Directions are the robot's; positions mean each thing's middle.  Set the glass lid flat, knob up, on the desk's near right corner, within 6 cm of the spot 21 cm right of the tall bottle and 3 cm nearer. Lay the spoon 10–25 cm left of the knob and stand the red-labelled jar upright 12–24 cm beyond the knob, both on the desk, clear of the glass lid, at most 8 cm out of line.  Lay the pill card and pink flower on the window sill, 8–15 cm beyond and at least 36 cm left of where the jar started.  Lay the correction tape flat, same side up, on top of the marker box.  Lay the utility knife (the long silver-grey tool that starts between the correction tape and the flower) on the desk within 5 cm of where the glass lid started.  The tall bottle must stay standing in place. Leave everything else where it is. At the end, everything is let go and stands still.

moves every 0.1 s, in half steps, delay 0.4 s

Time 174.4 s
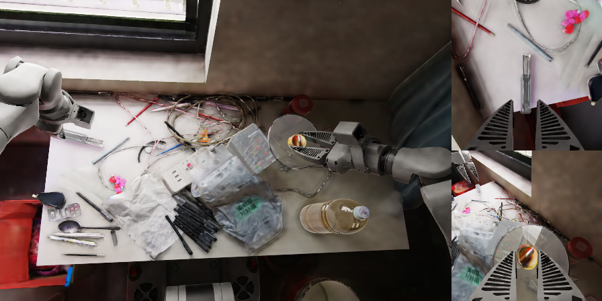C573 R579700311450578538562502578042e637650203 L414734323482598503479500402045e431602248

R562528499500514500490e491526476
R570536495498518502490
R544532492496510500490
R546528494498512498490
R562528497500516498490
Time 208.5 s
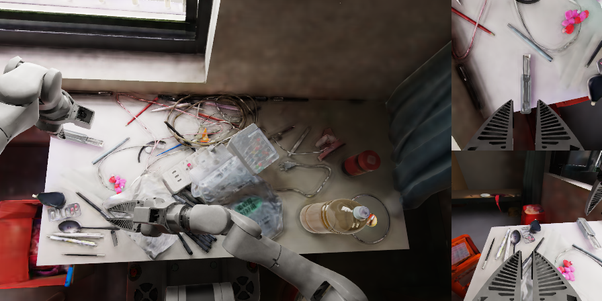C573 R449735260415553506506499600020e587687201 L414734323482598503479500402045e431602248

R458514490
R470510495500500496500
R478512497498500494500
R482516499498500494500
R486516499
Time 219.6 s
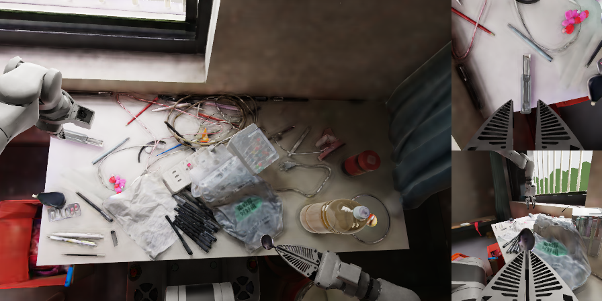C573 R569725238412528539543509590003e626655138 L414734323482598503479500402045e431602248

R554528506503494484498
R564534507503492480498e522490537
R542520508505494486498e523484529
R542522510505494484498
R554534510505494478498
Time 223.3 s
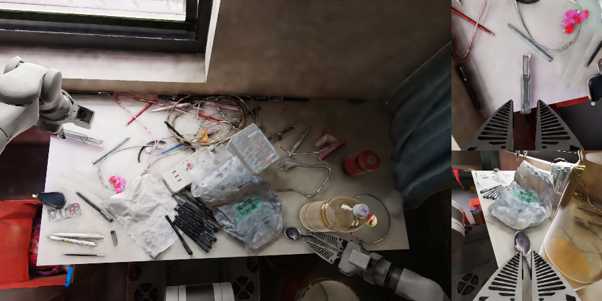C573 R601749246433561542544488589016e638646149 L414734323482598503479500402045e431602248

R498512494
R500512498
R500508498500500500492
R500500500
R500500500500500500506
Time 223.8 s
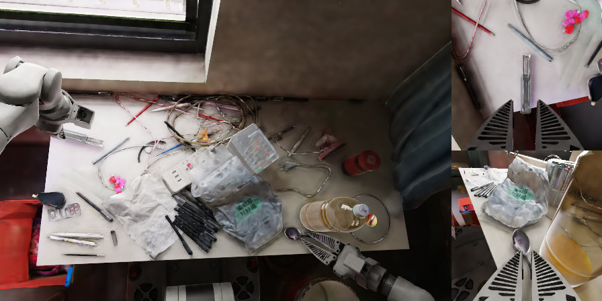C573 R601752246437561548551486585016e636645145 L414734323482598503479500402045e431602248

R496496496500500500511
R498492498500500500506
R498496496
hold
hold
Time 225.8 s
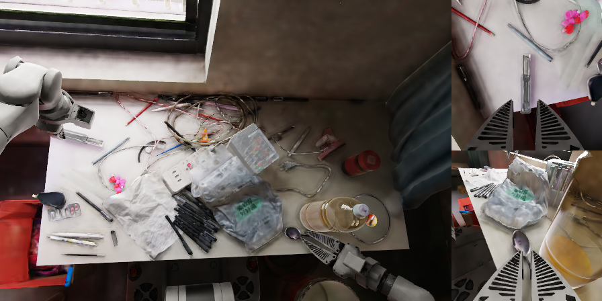C573 R600751246437561548551487585015e636645145 L414734323482598503479500402046e431602248

R498504498
R498504498
R500504498
R500506496
R500504496
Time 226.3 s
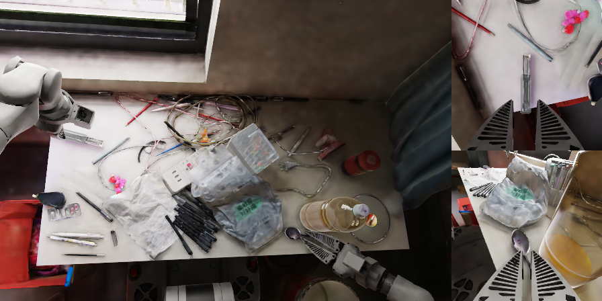C573 R601752247437561548551487585015e636646145 L414734323482598503479500402046e431602248

R500500500
hold
hold
hold
hold
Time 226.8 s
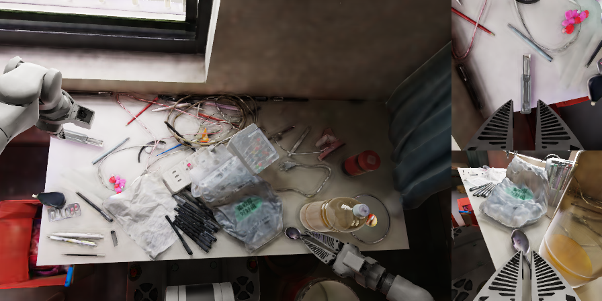C573 R601752247437561548551487585015e636646145 L414734323482598503479500402046e431602248

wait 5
R500502498
R500504496502498498500
R500504496502498500493
R500504498500500500493
R502502500500502500490
R504502500500502500493
R502502500500502500494
R502502500500500500495
R502496498500500500495
R502488496
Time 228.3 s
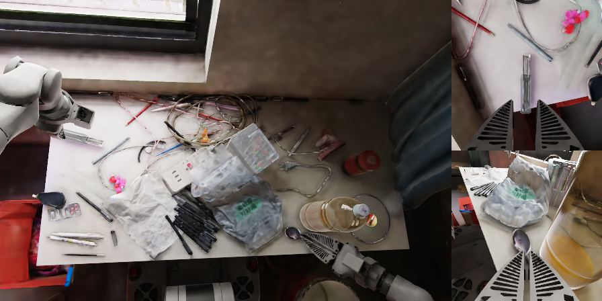C573 R600752246437561548551486585007e636646145 L414734323482598503479500402046e431602248

R502482492
R503482488
R500490490
R500498494
hold
hold
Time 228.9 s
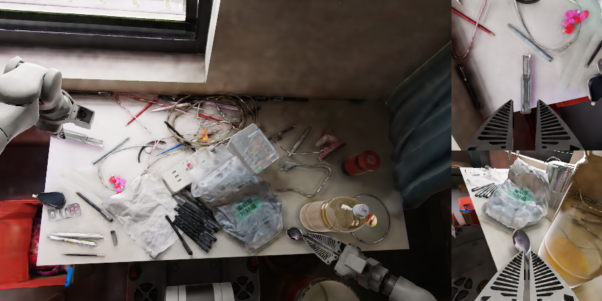C573 R601750246437561548550485585007e636645144 L414734323482598503479500402046e431602248

hold
R504502500
R506506498
R506506498
R504506500
R502508500
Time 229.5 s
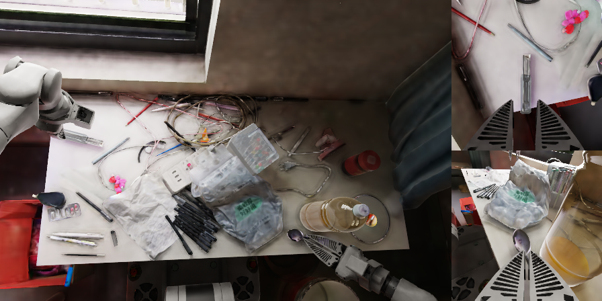C573 R601749245437561548550486585007e636643144 L414734323482598503479500402046e431602248

R500508500
R500508500
R500504500500500500514
R498502500500500500512
R498500498500500500509
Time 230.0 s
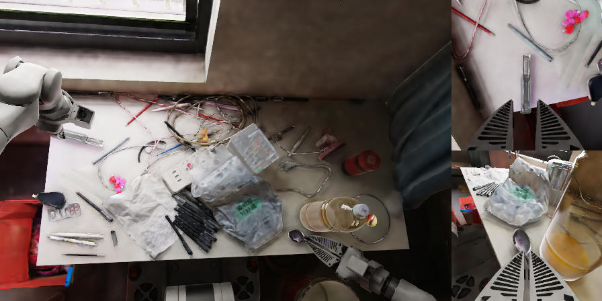C573 R603751244437561548551486585007e636645144 L414734323482598503479500402046e431602248

R498500498
hold
hold
hold
R500480496 L499502474506500504500
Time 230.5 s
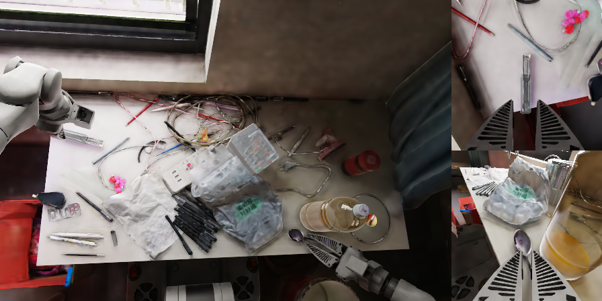C573 R603752244437561548551486585017e636645144 L414734323482598503479500402046e430601248

R501458488 L496504446510500510500
R497450470 L493500434510502508500
R498448458 L491498436510504506500
R498448454 L489500433510504506500
R496470464 L494498462506502502500
R496478464496500502523 L492498462500504496511e458498460
R500468466498500500523 L485502445498508492511e444500445
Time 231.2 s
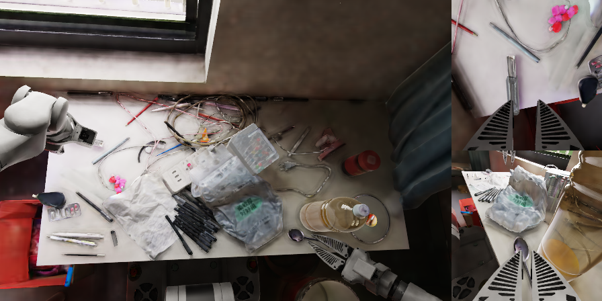C573 R603742243437561549551484585017e637639140 L413736311476597509478503403046e421595242

R500464460498500500512 L485510427497508488506
R497480468 L492502460500504492500
R497496484 L492498464497502486500
R498500496 L487502443491502480500
L481502441491500480500
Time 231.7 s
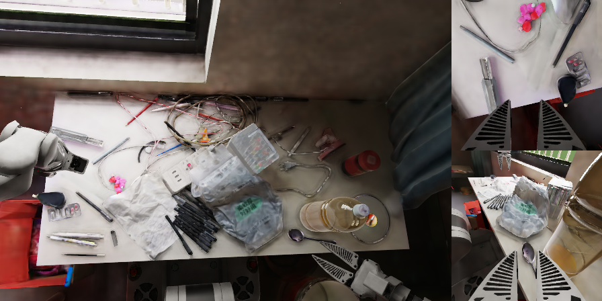C573 R603732235437561548551485585038e636629133 L410738296478597511473505404055e410592231

L486502451491494478500
L488504457491488478500
L490504461493488482500
L495508470495488482500
L499512478495486484500
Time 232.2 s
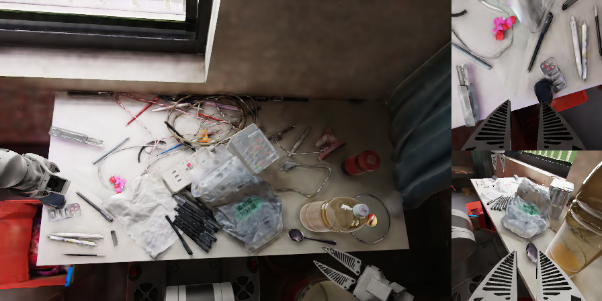C573 R603731233437561548551486585039e635627130 L407739283493600505472503404056e400593219

L497514480495488486500e502508506
L499514482497490488500
L498506494498494494500
L500506496498496496500
L502508498498496494500
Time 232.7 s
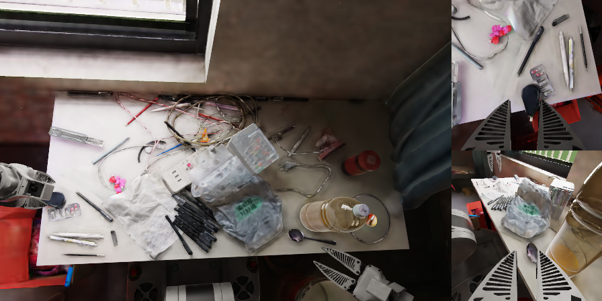C573 R603731233437562548551486585039e635627130 L406741275509600499483501401056e397596213

L502512496498494494500
L500514496498494494500
L502512496498496494500
L500506498
hold
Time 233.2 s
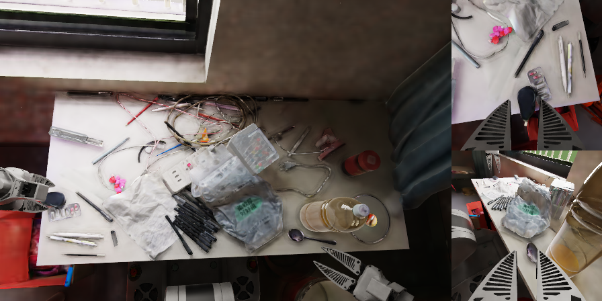C573 R603731233437562548551486585039e635627130 L405743273515599498489500401056e398598215

hold
hold
hold
hold
hold
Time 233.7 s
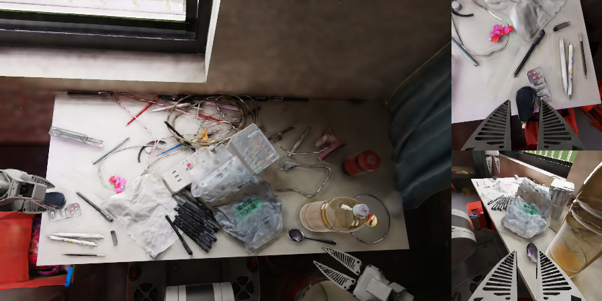C573 R603731233437562548551486585039e635627130 L405744273518598498491500400056e398600216

hold
L502520500500502500500
L502538500500504500500
L500540496
L500534494
L500520496500502500491
L500508496500500500491
L500502500500500502483
L498502500500500502483
L498500500500500500483
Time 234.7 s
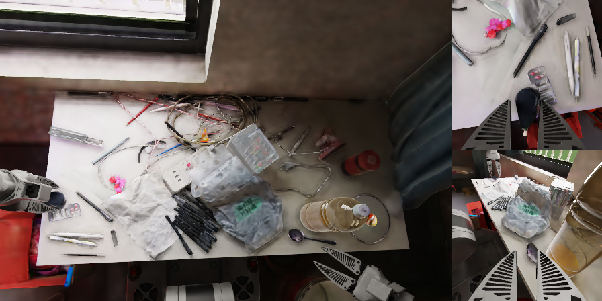C573 R603731233437562548551486585039e635627130 L406751273519598498489500401053e400603221

L496500500500500500491
L498494500500500500491e504490504
L500486500500500500491e502486500
L500468506
L500456504
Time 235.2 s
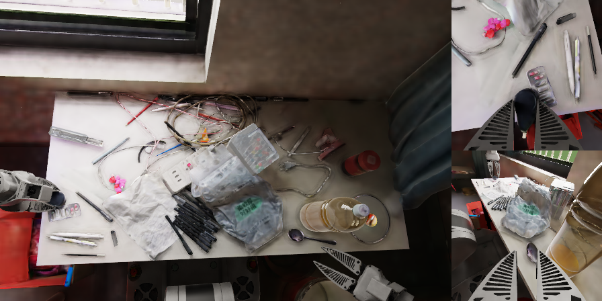C573 R603731233437562548551486585039e635627130 L406752273519598498489500401042e400603221

L494452504
L496450506
L496470504
L496490504
L494500498
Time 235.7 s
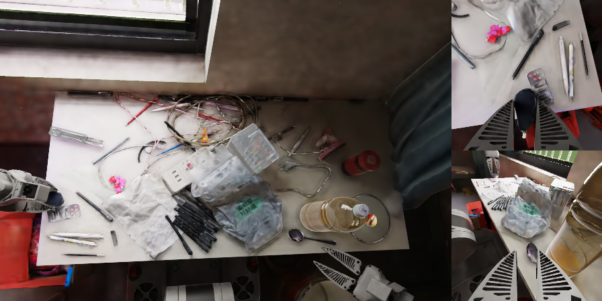C573 R603731233437562548551486585039e635627130 L406746273519598497489499401042e400599219

L496502498
L496502498
L496502498
L496502498
L496502498
L496502498
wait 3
L510486500496496496490
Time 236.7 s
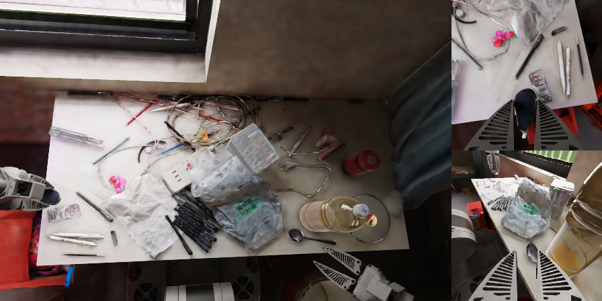C573 R603731233437562548551486585039e635627130 L406741273519598498489500401042e398597216

L520472503490490492490
L541468514490486490490
L557472517488486489490
L567472517489488487490
L541484512492494492490
L541488512494494494490
L559484517494492492490
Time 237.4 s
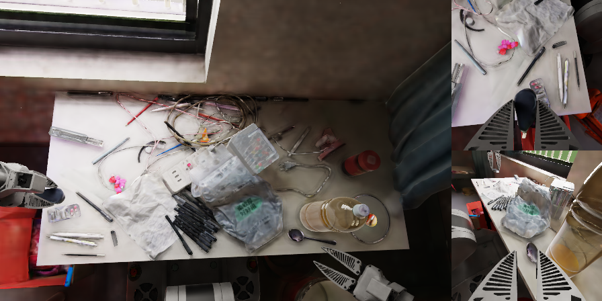C573 R603731233437562548551486585039e635627130 L412736274525597494497494400042e399596218

L571480519492492492490
L549486512494494494490
L549488512494496494490
L563484515494494492490
L569482519494494494490
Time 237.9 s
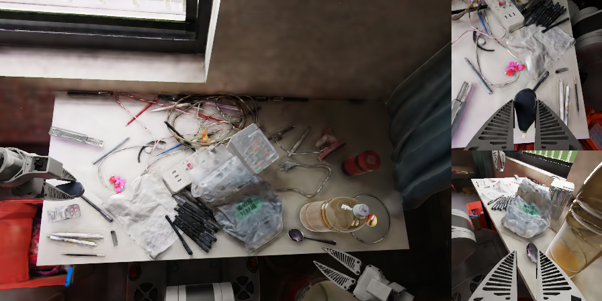C573 R603731233437562548551486585039e635627130 L426731279533594490504488401042e403595223

L549488512494496496490
L549486514496496496490
L561484517494494494490
L571480521494494492490
L547488512496496496490
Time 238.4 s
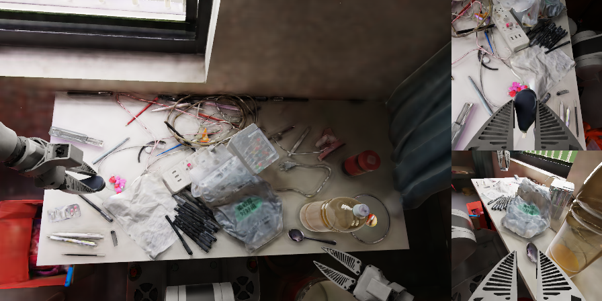C573 R603731233437562548551486585039e635627130 L440727282539591487508482402042e407593228

L547488512496496496490
L563482519496496494490
L569480521496496496490
L547488514
L551486512498498496490
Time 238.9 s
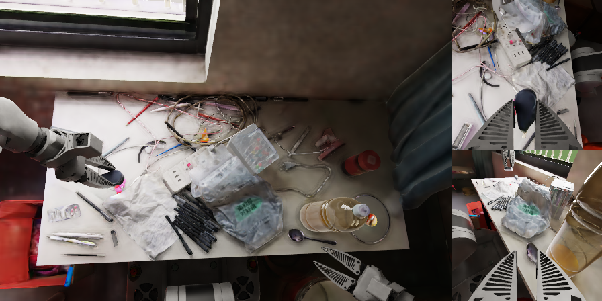C573 R603731233437562548551486585039e635627130 L454723286544589485511478403042e411593233

L563480517496496496490
L569480519496496496490
L547486516
L547486514498498498490
L561480519498496498490
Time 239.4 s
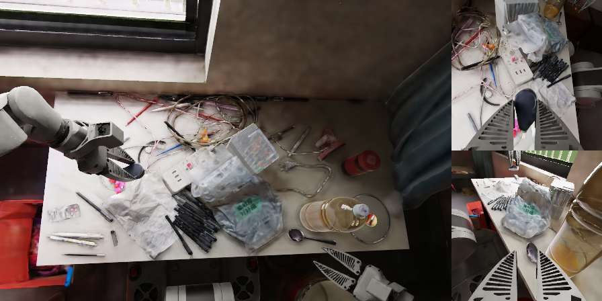C573 R603731233437562548551486585039e635627130 L468719290548587484514475404042e416591237

L571478521
L549486514
L549486512500498500490e514500509
L561482517e518500511
L567484513500498500490
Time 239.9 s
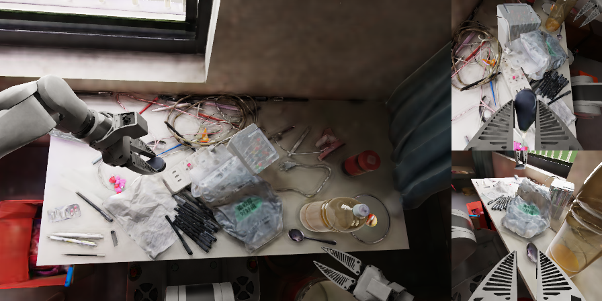C573 R603731233437562548551486585039e635627130 L481715294550585484516473405042e422590241

L548488508
L550486510500498502490
L563482515502498504490
L573478517
L549484512502498502490
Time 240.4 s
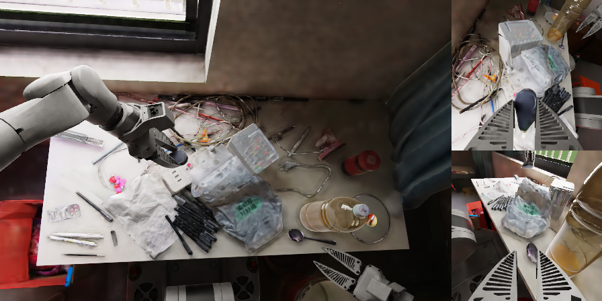C573 R603731233437562548551486585039e635627130 L497711299550585485517473405042e429589245

L549486512504498502490e522500509
L563484513504498504490e532500511
L572490509504500506490
L550494504
L552492506504498504490
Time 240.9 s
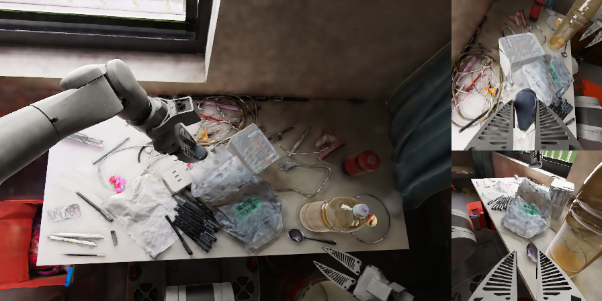C573 R603731233437562548551486585039e635627130 L510707302548587487520475405042e437587248

L566490511506496506490
L576488509506498508490
L552492506504500506490
L554496504504498506490e542508508
L568498511508496508490e554512506
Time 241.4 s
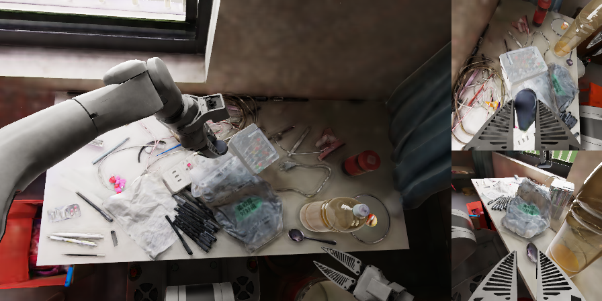C573 R603731233437562548551486585039e635627130 L524704305544589492522480405042e446586251

L572506507508496510490
L552504500504498508490
L548510500506496510490
L552518504509492512490
L554520498509494512490
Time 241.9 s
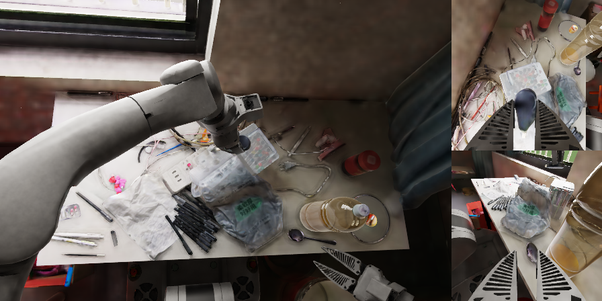C573 R603731233437562548551486585039e635627130 L540703309537593498526488404042e459586252

L542516498508496510490
L526518495504498506490
L510522494
L504522494
L504518498
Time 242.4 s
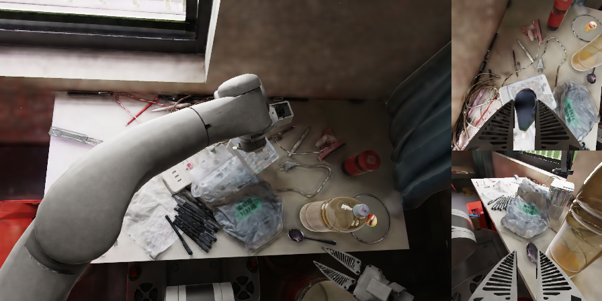C573 R603731233437562548551486585039e635627130 L551706311527596507532498405042e474589252

L506514500
L504510500
L504506502
L504506502
L502508502
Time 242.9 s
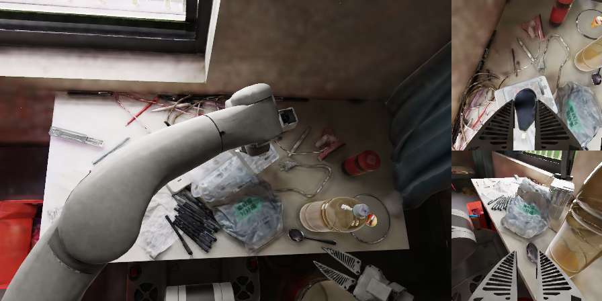C573 R603731233437562548551486585039e635627130 L553711310525596508532500405042e479591252

L502510500
L502506502
L502502502502500500518
L502500502502498500518
L504498498500500500513
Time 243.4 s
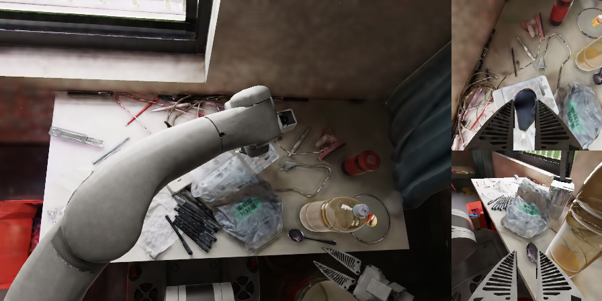C573 R603731233437562548551486585039e635627130 L553713310525596508532499405042e479593252

Le506494496
hold
L508494502
L506496500
L506496500
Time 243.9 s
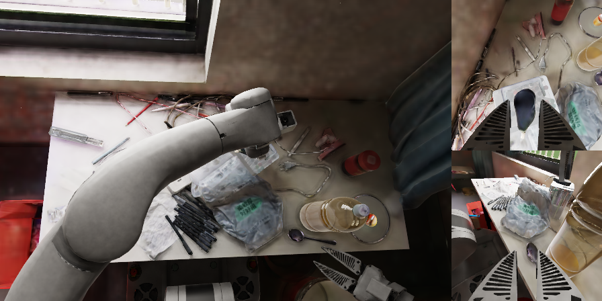C573 R603731233437562548551486585039e635627130 L553714310525597509533500405058e479593252

L504496500
L504496500
L504496500
L504496500
L504498500
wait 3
L502478498
L502456500
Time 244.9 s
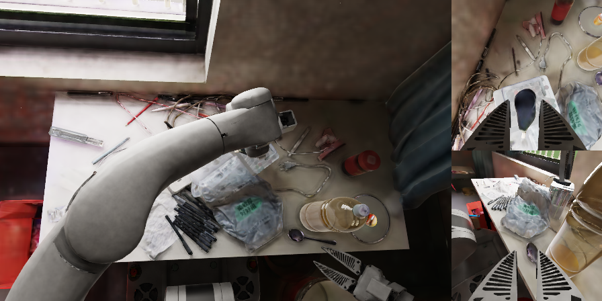C573 R603731233437562548551486585039e635627130 L553714310525596509532501405058e479592252

L482438493494494494500
L465430484489488487500
L439462485490484492500
L429494481492486494500
L425510473492488494500
L447510482494490496500
L451512486494488500495
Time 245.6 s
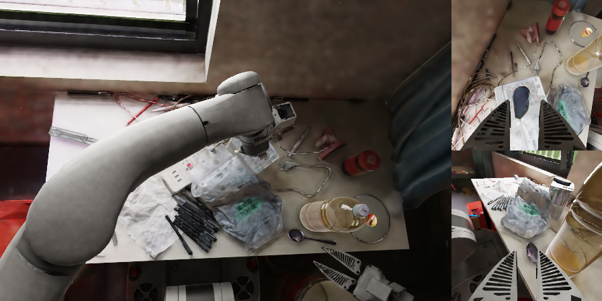C573 R603731233437562548551486585039e635627130 L552703307530595505535494407058e472587252

L441516479494486500495e448500492
L429520477492486502500
L452508492496490500500
L450512492496486502500
L437520487494480506500
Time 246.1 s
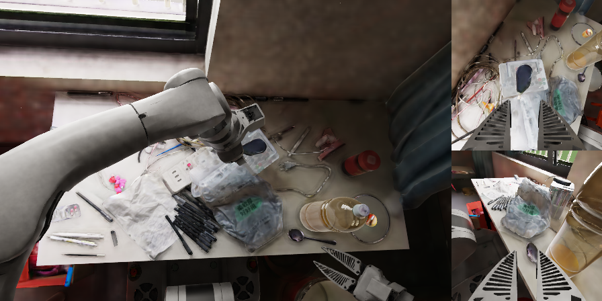C573 R603731233437562548551486585039e635627130 L535704301533594503546487412055e452587252

L427526485494478508500
L451518488496486506500
L450518492494484506500
L438524489492476510500
L440522493494478510500e492490494
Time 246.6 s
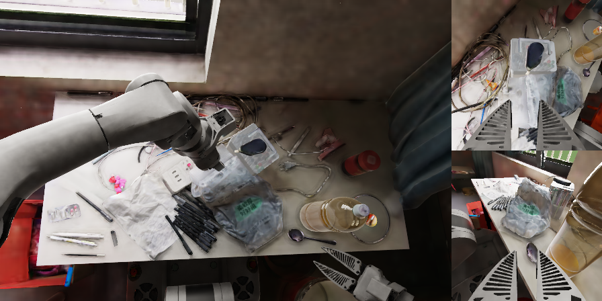C573 R603731233437562548551486585039e635627130 L521708298530595503558483421053e441587250

L442518499491476512494e500488496
L440514507491470512494
L456512504496482510500
L456514504496480510500
L444520503491468512500
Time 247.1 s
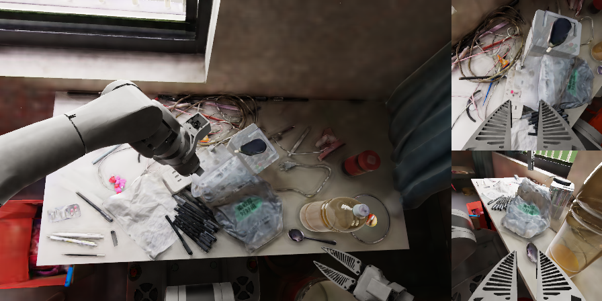C573 R603731233437562548551486585039e635627130 L506714295523597501573483434052e436588248

L436524507491464514500
L438524509491466512500
L436526505493466512500
L434528503493466512500
L458516504496478506500
